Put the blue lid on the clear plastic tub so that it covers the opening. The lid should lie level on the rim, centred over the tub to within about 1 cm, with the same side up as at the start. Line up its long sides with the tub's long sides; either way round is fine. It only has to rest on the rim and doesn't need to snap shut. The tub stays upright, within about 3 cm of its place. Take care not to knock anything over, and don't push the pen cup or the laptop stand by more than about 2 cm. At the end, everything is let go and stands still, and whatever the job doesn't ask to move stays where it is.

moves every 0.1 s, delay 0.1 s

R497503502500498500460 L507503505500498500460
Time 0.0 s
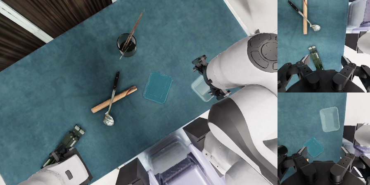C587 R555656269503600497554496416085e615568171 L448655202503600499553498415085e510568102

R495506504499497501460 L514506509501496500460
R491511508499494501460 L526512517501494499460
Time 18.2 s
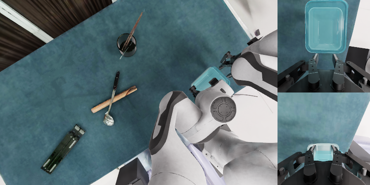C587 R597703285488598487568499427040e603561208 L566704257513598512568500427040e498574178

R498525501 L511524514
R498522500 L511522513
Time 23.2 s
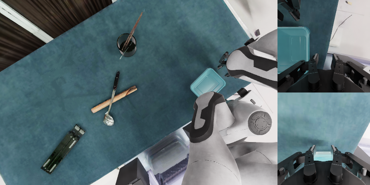C587 R600712288486598487569500427040e599562220 L597711249515598514569500428040e514582184

R533494527 L501507516
R534495527 L496505515
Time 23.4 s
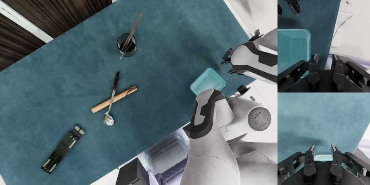C587 R605710293486598488568501427040e599563221 L597713252515598514570500428040e514584186

R533496526 L494504515
R527497520 L492504515498502502500
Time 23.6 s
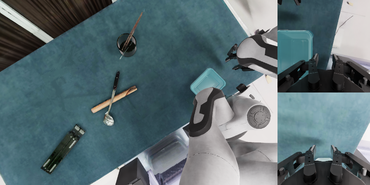C587 R608709296486598488568501427040e599563223 L596713253514598514570500428040e514584187

R522498516 L491504515498502501500
R515499509 L493504512498502501500
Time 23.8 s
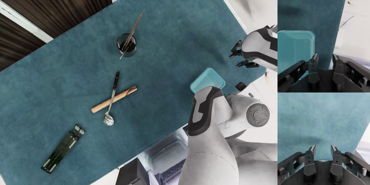C587 R612707300486598488568501427040e599564225 L595713255514598515570501428040e514584187

R510500504 L495504509498502501500
R507500501 L498504506497502501500
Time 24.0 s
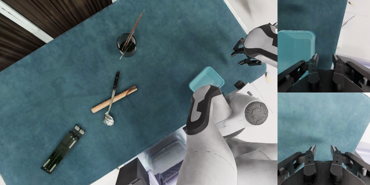C587 R613707301486598488568501427040e599564225 L594713256514598515570501429040e513585187

R507500500 L500504504497502501500
R505496498 L508498494497502501500
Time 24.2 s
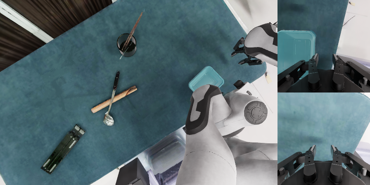C587 R613707301486598488568501427040e599564226 L594713256513598515570501429040e513585187

R503493496 L516491484497502500500
R501481493 L516472479498502500500
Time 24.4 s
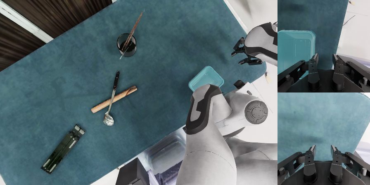C587 R613706301486598487568500427040e599564225 L595712256513598515569501428040e513584187

R499470491 L512454476
R497457489500501499540 L491440475498501501540
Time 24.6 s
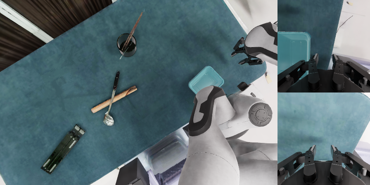C587 R612704300486598486570500428040e600563223 L599709253515598514569500428040e513583185

R495448488501502499540 L472433472499501501540
R494447486501502499540 L447438471499501502540
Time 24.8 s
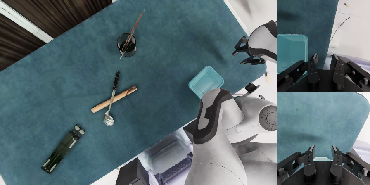C587 R611700300486598486570500428048e601562219 L600702251515598513569499428047e512580182

R494449485501502499533 L429447470499500503534
R496465486501502498524 L440467475500500503525
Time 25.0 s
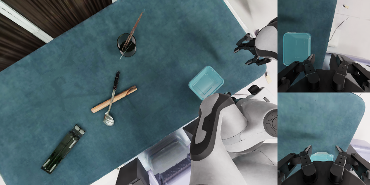C587 R610690299485598486570500429069e604561210 L593690248516598513569498428068e508572172

R499481489501502498516 L457483479500501503517
R501494491500502497507 L477495482499501503508
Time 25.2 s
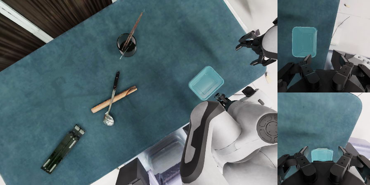C587 R609686298485598487570501429081e605561206 L586686247515598514569499428081e505568166

R503501491500502497500 L490501485
R504503492499502496500 L495502488
